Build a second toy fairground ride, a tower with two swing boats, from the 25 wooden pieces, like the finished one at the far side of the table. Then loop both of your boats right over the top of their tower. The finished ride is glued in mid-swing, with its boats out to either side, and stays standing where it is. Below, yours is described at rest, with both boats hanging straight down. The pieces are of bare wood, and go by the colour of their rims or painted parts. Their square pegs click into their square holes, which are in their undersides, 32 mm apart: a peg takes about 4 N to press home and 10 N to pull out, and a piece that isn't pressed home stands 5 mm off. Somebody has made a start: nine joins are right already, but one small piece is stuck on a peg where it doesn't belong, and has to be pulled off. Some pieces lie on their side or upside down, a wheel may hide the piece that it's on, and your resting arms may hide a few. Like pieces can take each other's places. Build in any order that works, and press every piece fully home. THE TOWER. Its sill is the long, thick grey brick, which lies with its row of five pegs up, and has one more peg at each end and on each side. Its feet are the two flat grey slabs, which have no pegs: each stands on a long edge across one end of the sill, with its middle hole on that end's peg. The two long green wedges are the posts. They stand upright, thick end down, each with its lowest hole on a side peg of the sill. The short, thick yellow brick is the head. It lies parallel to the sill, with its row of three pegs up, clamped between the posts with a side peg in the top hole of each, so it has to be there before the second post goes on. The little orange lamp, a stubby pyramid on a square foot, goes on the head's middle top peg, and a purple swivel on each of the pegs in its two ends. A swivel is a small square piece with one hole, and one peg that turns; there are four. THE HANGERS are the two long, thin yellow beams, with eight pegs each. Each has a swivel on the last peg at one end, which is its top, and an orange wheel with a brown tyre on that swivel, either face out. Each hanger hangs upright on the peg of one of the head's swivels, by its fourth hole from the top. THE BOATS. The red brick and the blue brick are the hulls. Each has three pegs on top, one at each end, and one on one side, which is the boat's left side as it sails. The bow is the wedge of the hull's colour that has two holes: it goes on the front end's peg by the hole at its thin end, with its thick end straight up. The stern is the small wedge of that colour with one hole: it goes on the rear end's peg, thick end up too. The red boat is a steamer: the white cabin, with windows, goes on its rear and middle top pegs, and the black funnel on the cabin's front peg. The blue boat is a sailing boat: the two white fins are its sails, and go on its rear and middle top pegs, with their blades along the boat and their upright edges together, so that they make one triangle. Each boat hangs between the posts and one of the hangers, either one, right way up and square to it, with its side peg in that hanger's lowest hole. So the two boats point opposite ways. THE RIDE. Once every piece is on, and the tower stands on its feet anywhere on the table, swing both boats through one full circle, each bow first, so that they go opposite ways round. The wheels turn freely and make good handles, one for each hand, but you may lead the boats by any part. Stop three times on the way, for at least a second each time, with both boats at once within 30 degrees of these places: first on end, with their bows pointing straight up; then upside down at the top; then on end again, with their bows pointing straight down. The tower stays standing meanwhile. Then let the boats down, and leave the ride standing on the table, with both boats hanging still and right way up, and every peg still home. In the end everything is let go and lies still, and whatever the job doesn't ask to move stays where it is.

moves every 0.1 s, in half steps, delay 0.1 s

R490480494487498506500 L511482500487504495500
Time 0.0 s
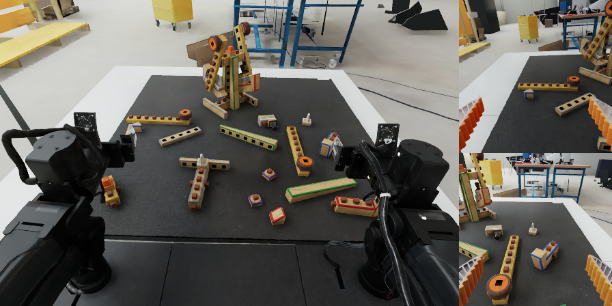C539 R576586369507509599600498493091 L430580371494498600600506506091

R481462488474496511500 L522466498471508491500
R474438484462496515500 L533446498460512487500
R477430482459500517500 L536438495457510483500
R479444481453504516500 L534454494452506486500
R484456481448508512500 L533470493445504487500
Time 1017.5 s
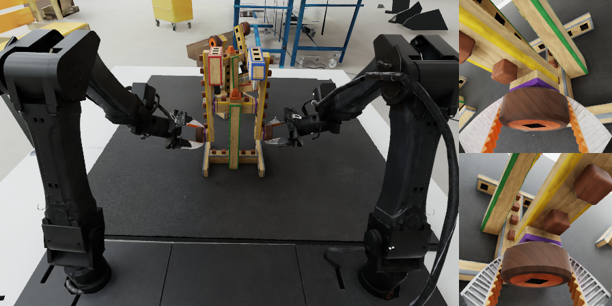C539 R530610409413542526504454589051 L478609405587543523498551414051

L496500522507500498490
L493500523507500498490
L495500524506500500490
L496500522506500500490
L494500521506500500490
L494500521507500498490
L493500523507500498490
L496500522507500498490
L496500522506500500490
L496500522506500500490
L496500522507500498490
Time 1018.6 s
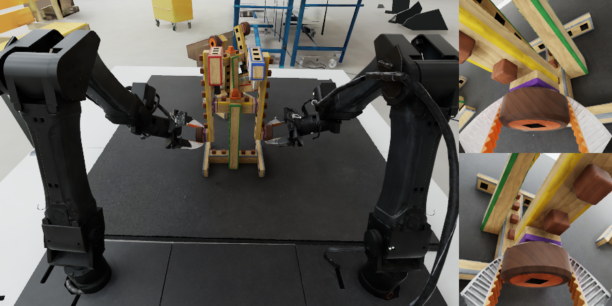C539 R530610409413543526504455589051 L478609405587543523498551414051

L493500523507500498490
L496500522506500500490
L496500522506500500490
L496500522507500498490
L496500522507500498490
L496500522506500500490
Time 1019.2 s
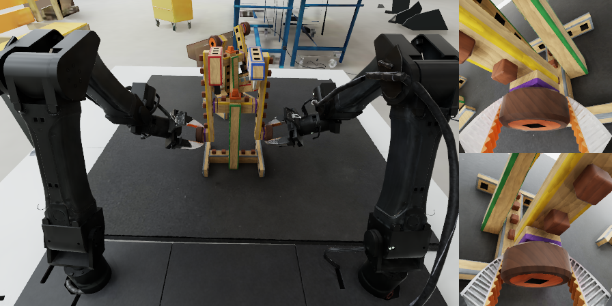C539 R530610409413543526504455589051 L478609405587543523498551414051

L496500522506500500490
L496500522507500498490
L496500522507500498490
L494500521506500500490
L496500522507500498490
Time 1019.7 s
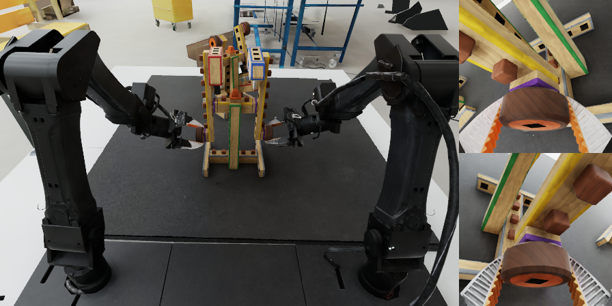C539 R530610408413543526504455589051 L478609405587543523498551414051

L496500522506500500490
L494500521506500500490
L493500523507500498490
L496500522507500498490
L496500522507500498490
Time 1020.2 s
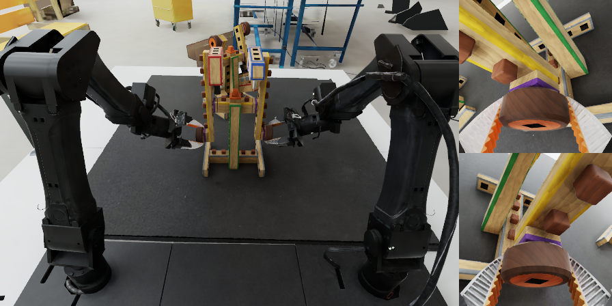C539 R530610408413543526504455589051 L478609405587543523498551414051

R498496482 L495498541506500500490
R497496463 L494496560506500500490
R499492448 L495490575509500499490
R497488447 L494486577509500499490
R495482453 L495478573509502499490
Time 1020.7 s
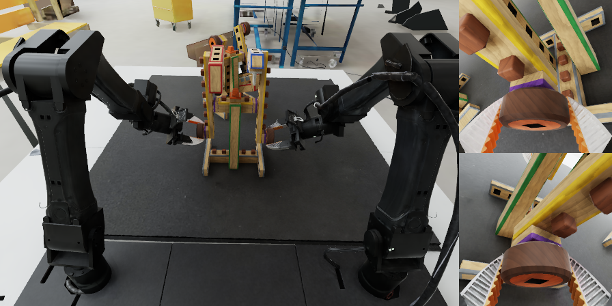C539 R530609402413543525504457590051 L478609412587543524498551414051

R496480455 L496472571507502498490
R495474457 L496464567507502498490
R496470460 L496462561
R497464464 L497460552
R496460466 L498462544
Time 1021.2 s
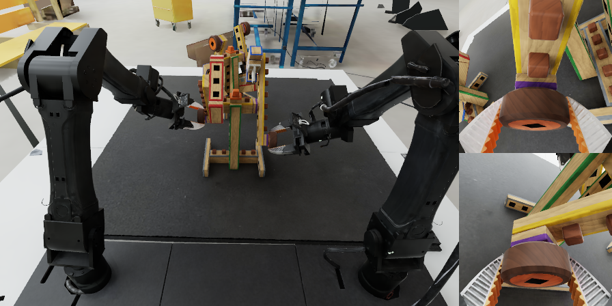C539 R530604392413543525504456590051 L478602424587542526499555417051

R497458469 L500464534
R497456473 L500468528494504498490
R496454477 L498470521492504499490
R497454480 L501472515490504498490
R497454486 L500472511488504498490
